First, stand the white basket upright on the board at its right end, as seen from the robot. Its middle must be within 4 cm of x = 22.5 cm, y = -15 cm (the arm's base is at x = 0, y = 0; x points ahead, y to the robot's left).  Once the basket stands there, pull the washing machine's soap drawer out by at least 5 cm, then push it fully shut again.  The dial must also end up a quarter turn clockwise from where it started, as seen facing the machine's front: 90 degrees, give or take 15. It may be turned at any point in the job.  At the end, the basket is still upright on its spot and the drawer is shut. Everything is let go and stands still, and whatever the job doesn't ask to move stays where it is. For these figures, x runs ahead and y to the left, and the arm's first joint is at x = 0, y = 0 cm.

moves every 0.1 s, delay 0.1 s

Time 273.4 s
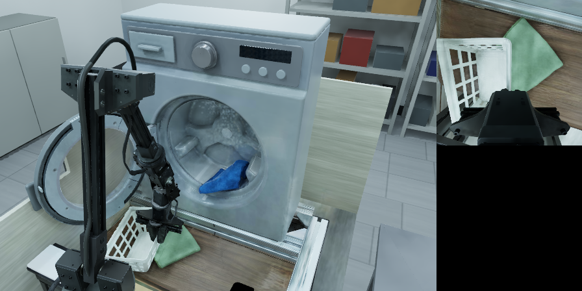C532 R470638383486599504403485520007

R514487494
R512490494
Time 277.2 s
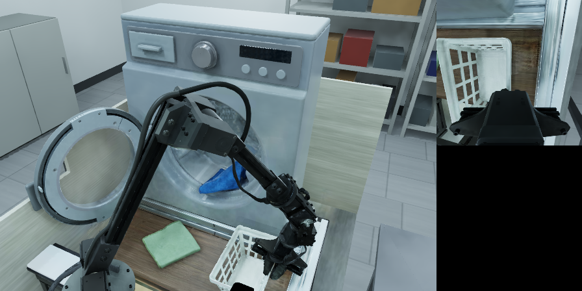C532 R526637360476596511412474540007

R502508499
R503509499
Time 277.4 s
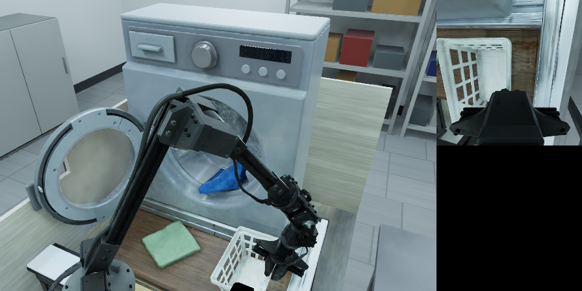C532 R527638360475596511412473539007

R504509499
R503509499
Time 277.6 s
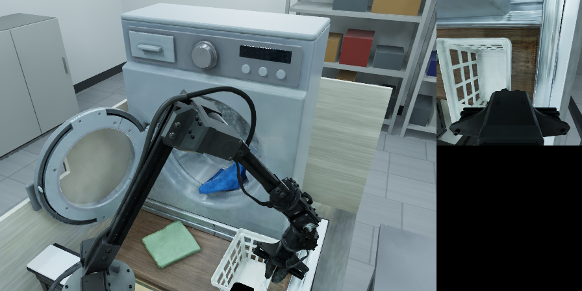C532 R527639360475596511412473539007

R502506500
R501503500
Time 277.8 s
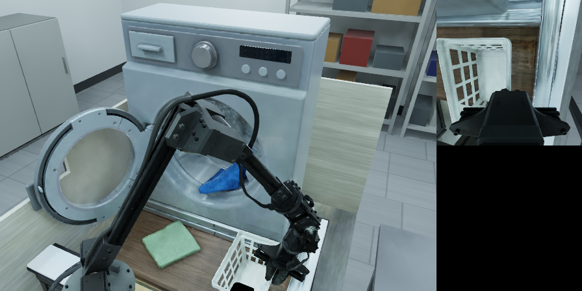C532 R527640359474596510412472539007

R501502501
R501503500
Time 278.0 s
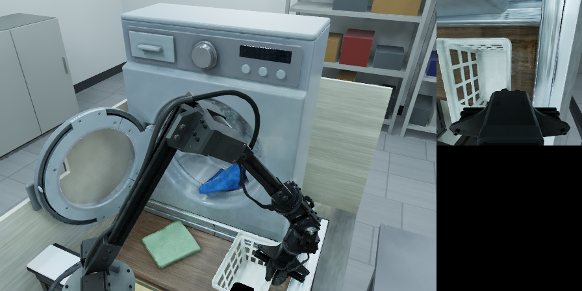C532 R527640359474596510412472539007

hold
hold
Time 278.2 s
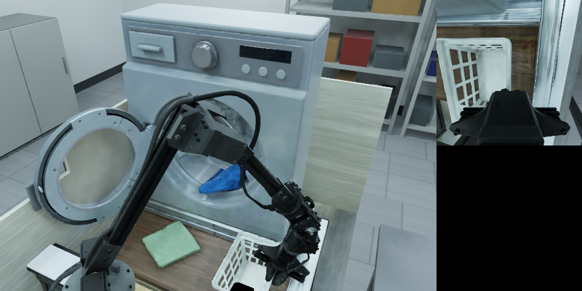C532 R527641359474596510412472539007

hold
hold
R499500500500501500519
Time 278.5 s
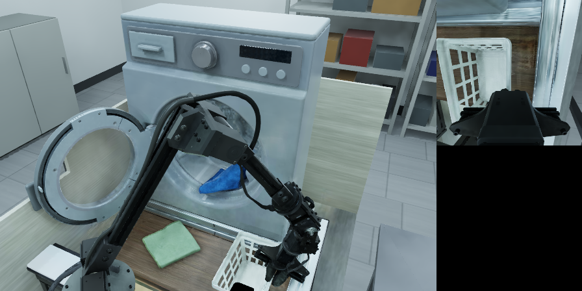C532 R527641359474596510412472539007

R500500500500501500519
R500500500500500500515
